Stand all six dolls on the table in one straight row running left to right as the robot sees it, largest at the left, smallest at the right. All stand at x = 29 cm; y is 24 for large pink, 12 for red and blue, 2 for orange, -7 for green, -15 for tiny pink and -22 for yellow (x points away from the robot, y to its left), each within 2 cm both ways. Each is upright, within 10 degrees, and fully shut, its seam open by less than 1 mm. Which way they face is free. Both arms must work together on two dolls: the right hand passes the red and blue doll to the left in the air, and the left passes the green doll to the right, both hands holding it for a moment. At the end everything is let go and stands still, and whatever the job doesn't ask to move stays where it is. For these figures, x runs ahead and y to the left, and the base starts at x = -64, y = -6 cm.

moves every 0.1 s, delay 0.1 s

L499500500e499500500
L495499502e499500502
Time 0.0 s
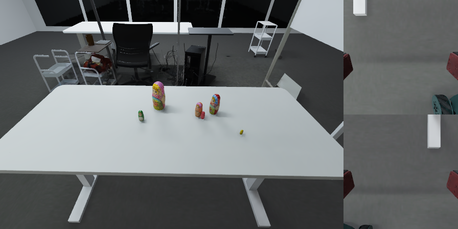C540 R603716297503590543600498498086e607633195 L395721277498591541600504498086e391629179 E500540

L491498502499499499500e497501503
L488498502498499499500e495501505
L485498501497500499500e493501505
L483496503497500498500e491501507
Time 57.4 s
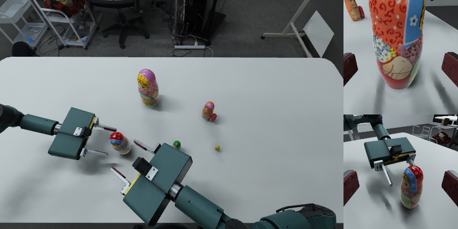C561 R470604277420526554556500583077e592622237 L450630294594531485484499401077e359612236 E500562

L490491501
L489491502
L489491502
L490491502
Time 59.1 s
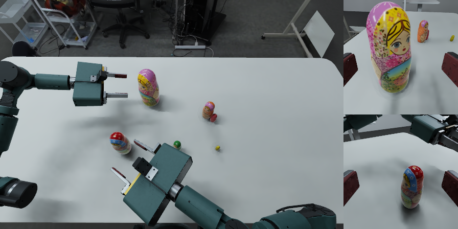C561 R470604277420526555556500583077e592622237 L463612341595527516517500401077e386612258 E500562

L502498502
hold
hold
hold
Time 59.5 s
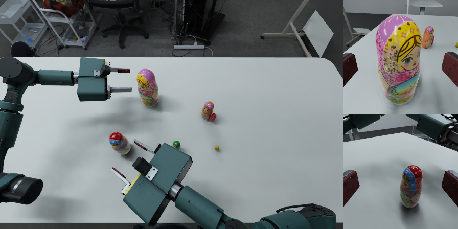C561 R470604277420526554556500583077e592622237 L465610343595526518519499402077e389611260 E500562

hold
R507503510498502499500e502499502
R529512536495510495500e509498506
R557521563491519491500e516497509
R582526576488524488500e522496510
R598527572485525487500e525495511
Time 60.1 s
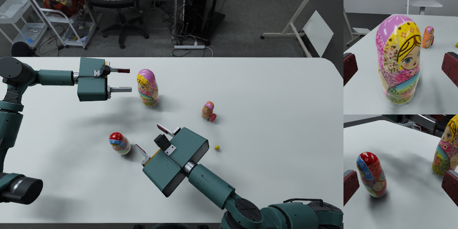C561 R488611296436540566572502569077e597621239 L465610343595526518519499402077e389611260 E500562

R604523559484525488500e526494510
R595517541485521491500e523494509
R575512524488516493500e519495506
R545506511493509496500e511497504
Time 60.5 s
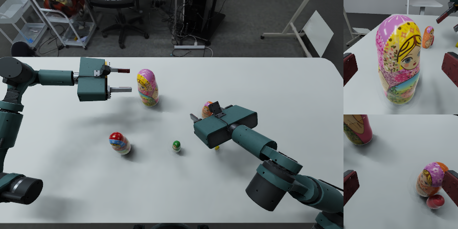C561 R531621318468564570591501540077e607619243 L465610343595526518519499402077e389611260 E500562

R515501504498503499500e504499501
R502500501
hold
hold
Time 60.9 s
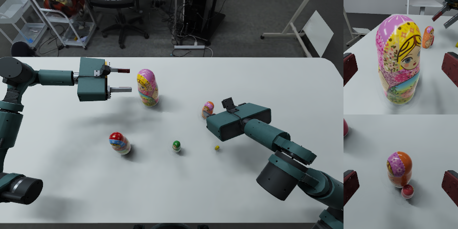C561 R538621320473567569593500535077e609618244 L465610343595526518519499402077e389611260 E500562

hold
R498504504500500500494
R496509508500500500494
R496510508
R496509508e490505492
R496508507e487506491
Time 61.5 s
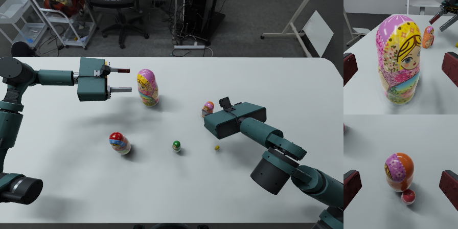C561 R537625323474567570593500536072e609618244 L465610343595526518519499402077e389611260 E500562

R496508507
R496509508
R496510508
R496510509e491503495
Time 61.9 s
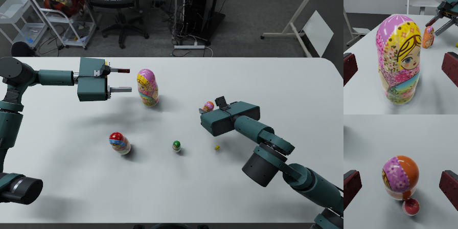C561 R535629327474567569594500535072e606620242 L465610343595526518519499402077e389611260 E500562

R496508507e489504494
R496505504
R498504504
R499502502500500500460
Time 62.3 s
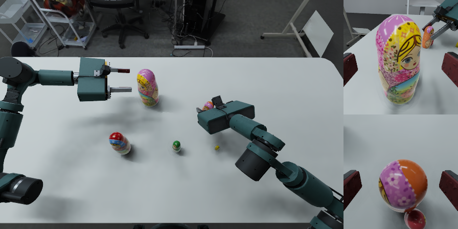C561 R534632329474567569594500535072e603621240 L465610344595526518519499402077e389611260 E500562

R499500500500500500460
R500500500500500500460
R500500500500500500462
R499500500500500500464
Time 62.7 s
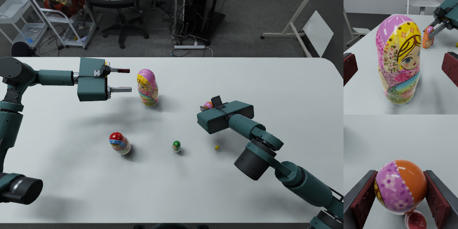C561 R534632329474567569594500535038e603621240 L465610344595526518519499402077e389611260 E500562

R499500500500500500464
R500500500500500500464
R500497500
R500494500
R500490501e490501500
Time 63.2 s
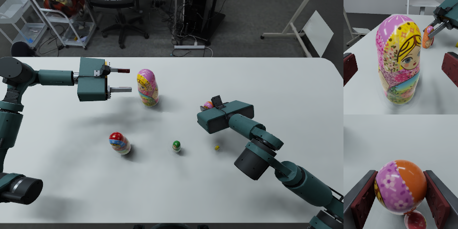C561 R534632330474567569594500535038e603621241 L465610344595526518519499402077e389611260 E500562

R499487501e488501501
R499486500
R500486500
R499486500
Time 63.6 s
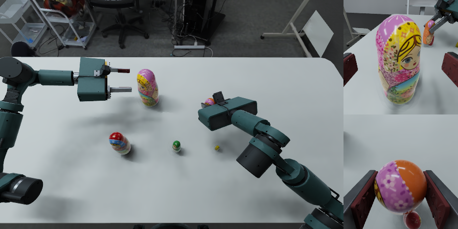C561 R534626330474567569594500535038e600620242 L465610343595526518519499402077e389611260 E500562

R499486500
R500486500
R500490500
R499496501e493500499
